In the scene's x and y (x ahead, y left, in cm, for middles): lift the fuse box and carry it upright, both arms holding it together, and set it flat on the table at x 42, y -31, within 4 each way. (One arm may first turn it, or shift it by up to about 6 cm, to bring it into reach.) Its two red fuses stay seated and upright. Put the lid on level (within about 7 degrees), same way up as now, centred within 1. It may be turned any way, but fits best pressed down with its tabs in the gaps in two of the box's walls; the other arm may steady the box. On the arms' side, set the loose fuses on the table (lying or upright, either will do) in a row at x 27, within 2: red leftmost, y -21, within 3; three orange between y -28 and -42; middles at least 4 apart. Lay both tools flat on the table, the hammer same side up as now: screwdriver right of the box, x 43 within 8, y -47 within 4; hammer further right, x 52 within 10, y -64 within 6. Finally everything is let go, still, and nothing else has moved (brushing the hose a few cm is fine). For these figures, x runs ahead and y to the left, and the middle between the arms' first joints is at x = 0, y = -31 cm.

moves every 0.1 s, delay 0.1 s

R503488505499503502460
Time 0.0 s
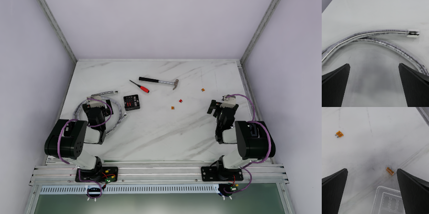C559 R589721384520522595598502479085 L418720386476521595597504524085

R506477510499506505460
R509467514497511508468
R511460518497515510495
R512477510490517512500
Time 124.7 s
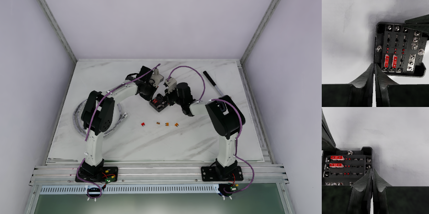C559 R509727402437543565573504568002 L491727399539585536574494433004

R505501509505501500499 L507505515508500500498
R505503508504501500499 L507507514507501500498
R506503507503501500499 L507506513506501500498
R506502506 L507506512506501500498
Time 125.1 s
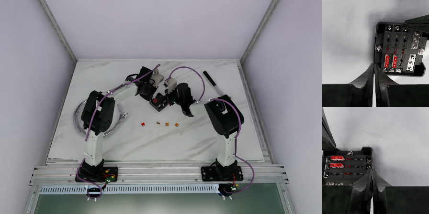C559 R509727404437540566573502568002 L491728400539584538574495433003

R506502505 L507505511505501500498
R506502505 L507505511505501499498
R506502505 L507506511505501500498
R506502504 L507506511505501500498
R506502504 L507505511505501500498
R506502504 L507505511505501500498
R506502505 L507506511505501500498
R506502505 L507506511505501500498
R506502504 L507506511505501500498
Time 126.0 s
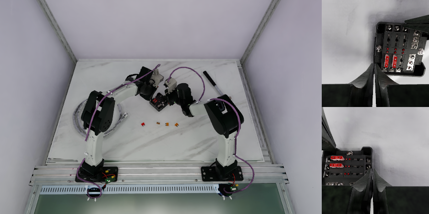C559 R509727404436539566573502569002 L491728400539584538574496433003

R506502504 L507506510505501500498
R506502504 L507506510505501500498
R506502504 L507505510505501500498
R505502504 L507505510505501499498
R506502504 L507506510505501500498
R505502503 L507506510505501500498
R505502503 L507506509504501500498
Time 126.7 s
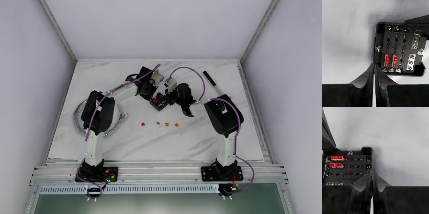C559 R509727404436539567573502569002 L491728400539584539575496433003

R505502503 L507506509504501500498
R505502503 L507506509504501500498
R505502503 L507506509504501500498
R505502503 L507505509504501500498
R505502503 L507506509504501500498
R505502502 L507506509504501500498
R504502502 L506506508504501500498
R504502502 L506506508504501500498
R504502501 L506506508504501500498
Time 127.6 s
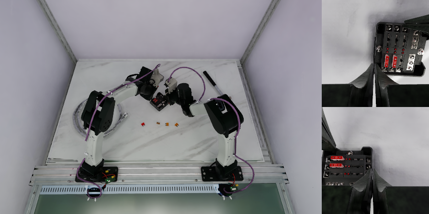C559 R510727404436539567573502569002 L492728401539583539574496433003

R503501501500501499521 L505500507505501499520
R502501501500501499521 L504494506506501499520
R501501501500501499518 L504494506506501499518
R497501497 L505487512507501498500
R496489498502499500500 L505475513510500497500
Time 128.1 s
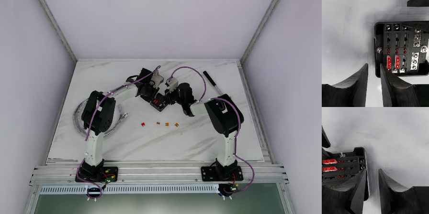C559 R511727406438538568574501567022 L492730399539584538574496433022

R495477499504499501500 L506463514512500496500
R495461500507499503500 L506453515514500494500
R494445501510499505500 L507444515516500493500
R500427499511499505500 L508430518517500493500
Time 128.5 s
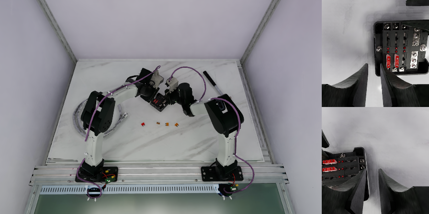C559 R511726406438538569574501567022 L491729399539584538574496433022

R505413496511498504500 L510420523518500492500
R504429493508498503500 L511429524516500493500
R512455484502495499500 L505436520515499494500
R519481477497493495500 L496445512513498495500
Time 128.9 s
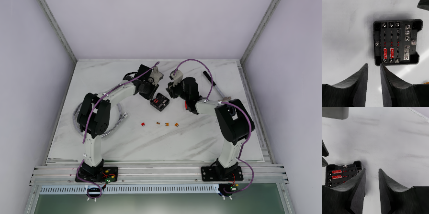C559 R515708407439529574576497565022 L491720399541582541574497433022

R529496470493491492500 L488450505512497496500
R520496471494491494500 L491454508512497495500
R518493468495489494500 L485460506512496496500
R517493467495488494500 L479464507512494496500
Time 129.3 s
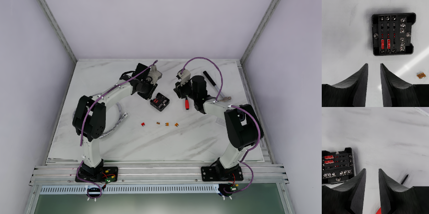C559 R526707404442536573577496564022 L489715395540582541574497433022

R524495462494487493500 L473468503511492496500
R531492463494487493500 L471464504512490496500
R531490463494486492500 L471462505513490496500
R526491463494485493500 L472463507514490496500
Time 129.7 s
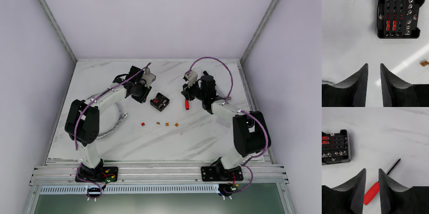C559 R537707399442544569574494567022 L481715389538583540578495437022

R526492462494485492500 L470467506513489497500
R526490463494485493500 L468469506513489498500
R525486465495485493500 L469470507513489498500
R525482467496485493500 L468470506513489498500
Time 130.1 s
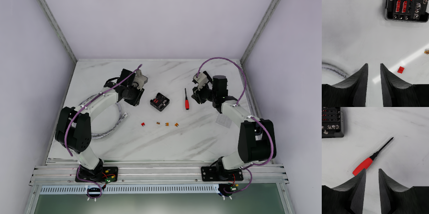C559 R550708392443554563571492570022 L471713384535584542582495443022

R524480468497484494500 L468470505513489499500
R524481467497484494500 L468471505512489499500
R524485465495485495500 L467472505512489500500
R523488464494485495500 L467474505512489500500
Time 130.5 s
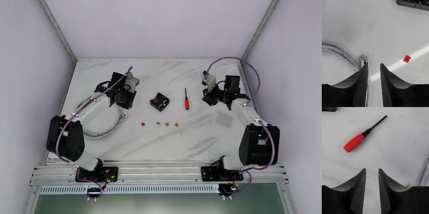C559 R564706387446562557567490574022 L462712379531584545586495450022

R523490463493485495500 L466476503511489500500
R523492463492485496500 L467476503511489501500
R522496463491485497500 L467476503511489501500
R518499465490485498500 L469476504511490501500
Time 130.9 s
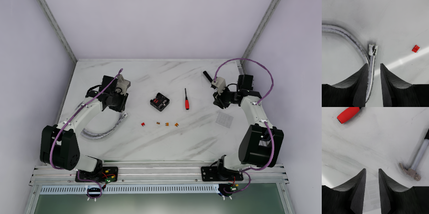C559 R578706380450570551562488578022 L453711374527584547590495458022

R517504465489485499500 L467478503511490501500
R516504465489486500500 L467478503511491502500
R510500471492488501500 L473479506511493502500
R506502474493489501500 L475479507511494502500
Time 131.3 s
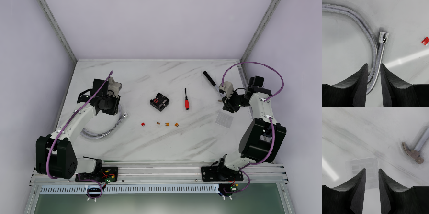C559 R589709373452577541556492582022 L444711369522585548594495466022

R502503477495490501500 L477479508511495502500
R499501481496491502500 L480480509511496502500
R494504484496493503500 L483480510511497502500
R487505486496494504500 L487480512511498502500
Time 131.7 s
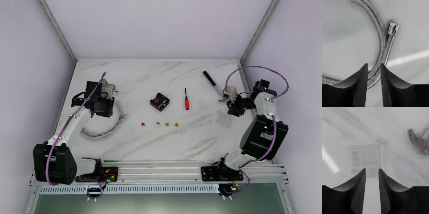C559 R595712369452580535552494585022 L438710366519585549596495472022

R483507487496495505500 L488481513511498502500
R482508486496496506500 L489481514511499502500
R483506488496496506500 L491481515511499502500
R483503490497497506500 L493483517510500502500
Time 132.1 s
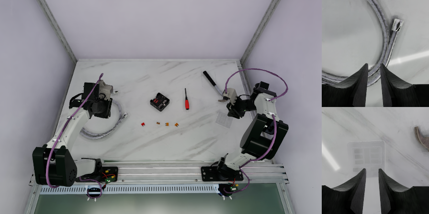C559 R595715367452581533551495586022 L436710365517585549597495474022

R484502490497497506500 L494486518509500502500
R483502488497497506500 L495489518508500502500
R483502488496497506500 L495492519507500502500
R483500489497497506500 L495492519507500502500
